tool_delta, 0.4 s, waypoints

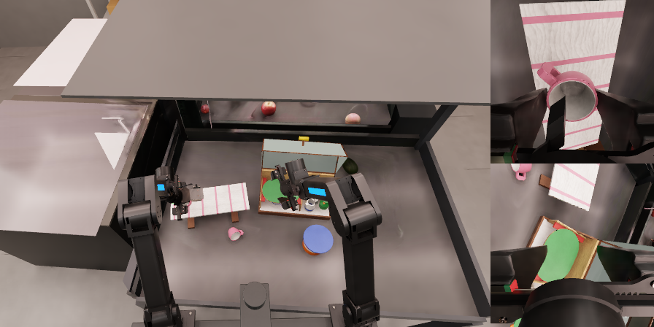R 96 944 536, -37 83 42, -33 -54 77, 71. L -264 1022 529, 16 94 30, -13 -28 95, 50. Camera 1219, -2 82 57, 100 2 0

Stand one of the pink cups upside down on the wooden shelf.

R561521431538538490501 L384479474457468532488
